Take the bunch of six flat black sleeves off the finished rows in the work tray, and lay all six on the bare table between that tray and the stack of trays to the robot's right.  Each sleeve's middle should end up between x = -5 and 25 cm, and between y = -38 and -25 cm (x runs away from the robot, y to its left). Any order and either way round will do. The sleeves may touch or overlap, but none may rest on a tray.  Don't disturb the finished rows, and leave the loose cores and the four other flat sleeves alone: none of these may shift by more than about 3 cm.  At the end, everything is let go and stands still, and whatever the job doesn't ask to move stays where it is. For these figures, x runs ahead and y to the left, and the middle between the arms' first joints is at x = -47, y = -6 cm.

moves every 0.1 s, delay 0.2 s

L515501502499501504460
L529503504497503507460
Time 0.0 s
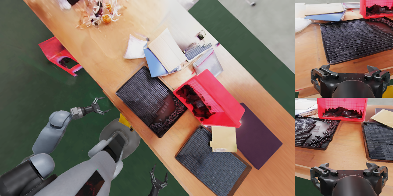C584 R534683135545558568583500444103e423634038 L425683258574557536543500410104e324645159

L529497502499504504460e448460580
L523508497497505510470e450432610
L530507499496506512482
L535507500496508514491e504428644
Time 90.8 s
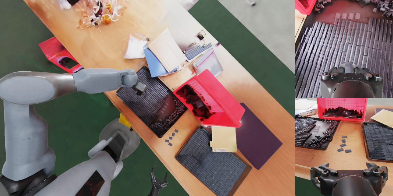C584 R534683135545558568583500444103e423634038 L501692275534591478446500416020e409568267

L526496466498500496500e504508501
L525496466497500496500
L524496467497499497500
L526495466498500496500
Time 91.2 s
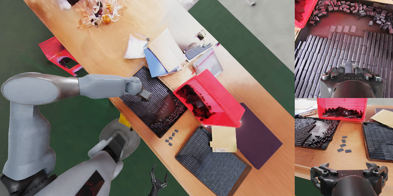C584 R534683135545558568583500444103e423634038 L510692263538589476447500415020e412570266

L525495466498500496500
L525496466498499497500
L525496466498500497500
L525496466497500496500
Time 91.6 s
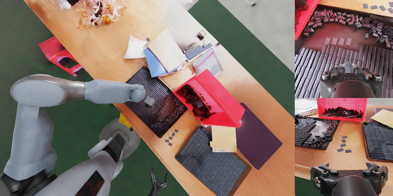C584 R534683135545558568583500444103e423634038 L519692251542588475448501414020e417572265

L525496467497499496500
L524496466498499497500
L525495465498500497500
L525495466498500496500
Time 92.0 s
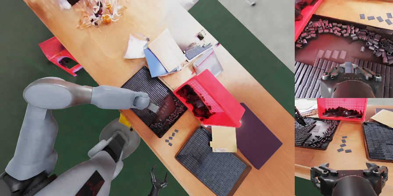C584 R534683135545558568583500444103e423634038 L528692239545585474450500413020e422575264

L525495468498499496500
L524495467497499497500
L525495466497500497500
L526495468498500496500
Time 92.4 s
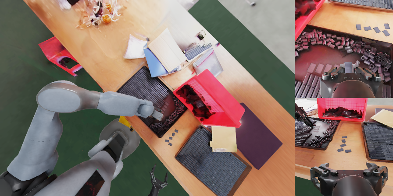C584 R534683135545558568583500444103e423634038 L536692226549583473451500413020e429577261

L526494469498499496500
L525494468498499496500
L526494469498499496500
L526495469498499497500
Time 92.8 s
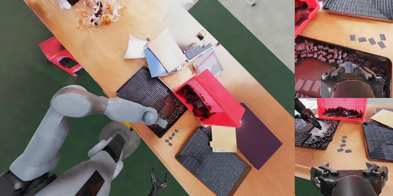C584 R534683135545558568583500444103e423634038 L545692214552580472452501412020e436581257

L526494469498499497500
L526494469497499496500
L526494469497498496500e513518491
L525495470498498496500e513520490
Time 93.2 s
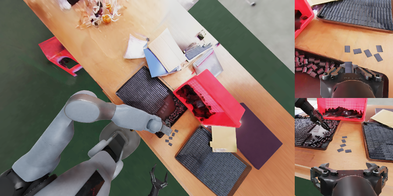C584 R534683135545558568583500444103e423634038 L554692202555578470453500412020e443585253

L525495468498499496500
L525496469497499497500
L526500470497499497500
L525503474498498496500
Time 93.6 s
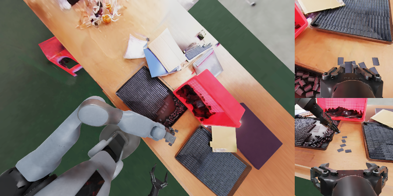C584 R534683135545558568583500444103e423634038 L562692190558575470454500411020e449592248

L516502484498499497500e507518491
L510506490e503519495
L510511495
L509513493
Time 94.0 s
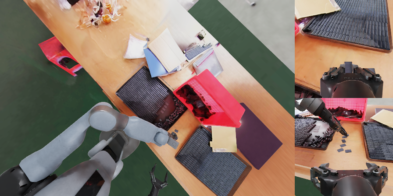C584 R534683135545558568583500444103e423634038 L568697182561573469455500411020e454599242

L508509494
L506508498
L505505497
L506501495
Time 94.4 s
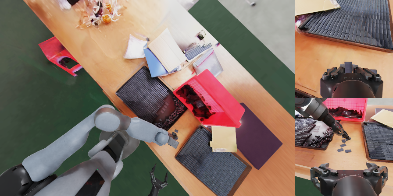C584 R534683135545558568583500444103e423634038 L570702181561573469455500411020e455604240

L506500496
L505500496
L505500496
L505501497499499499500
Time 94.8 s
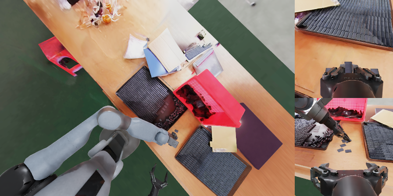C584 R534683135545558568583500444103e423634038 L571704180561573469455500411020e454610240

L504500498
L503498498
L503496499
L503496499
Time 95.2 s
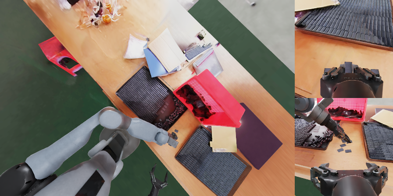C584 R534683135545558568583500444103e423634038 L571706179561573469455500411020e453613239

L503496500
L503496500
L503496500
L502497500
L501498500
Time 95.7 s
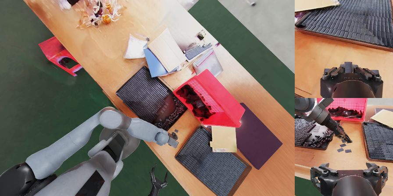C584 R534683135545558568583500444103e423634038 L572705179562572469455500410020e453613239

hold
L500497499500500500540
L500496499500500500540
L493475503500500500531
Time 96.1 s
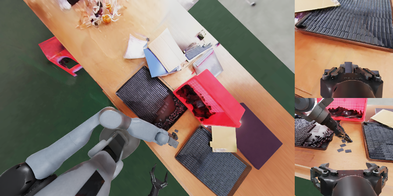C584 R534683135545558568583500444103e423634038 L572705179562572469456500410029e453612240

L486455507500500500511
L476448513e481455531
L464456513e475454532
L455467518
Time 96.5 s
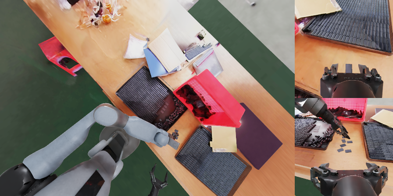C584 R534683135545558568583500444103e423634038 L568690182562572469457499410059e448605247

L452470518
L469483509
L489494499e493489505
L497501496e501494499
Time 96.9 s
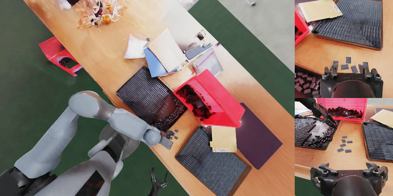C584 R534683135545558568583500444103e423634038 L552678189562572469456500410059e438592257

L497503500
L497504500
L497503500
L498503501
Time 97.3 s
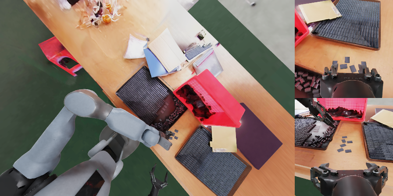C584 R534683135545558568583500444103e423634038 L552677189562572469456500410059e437591258

L499502500
hold
hold
hold
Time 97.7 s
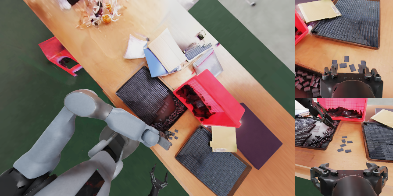C584 R534683135545558568583500444103e423634038 L552678189562572469455500410059e437591258

hold
hold
hold
hold
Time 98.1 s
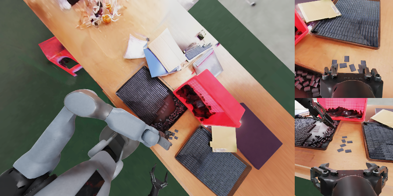C584 R534683135545558568583500444103e423634038 L552678189562572469456500410059e437591258

hold
hold
hold
hold
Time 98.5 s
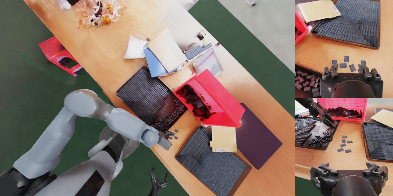C584 R534683135545558568583500444103e423634038 L552678189562572469456500410059e437590258

hold
hold
hold
hold
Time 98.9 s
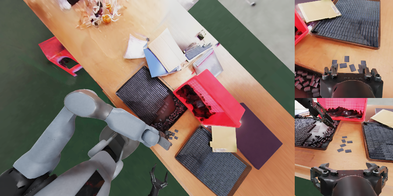C584 R534683135545558568583500444103e423634038 L552678189562572469456500410059e437590258

done
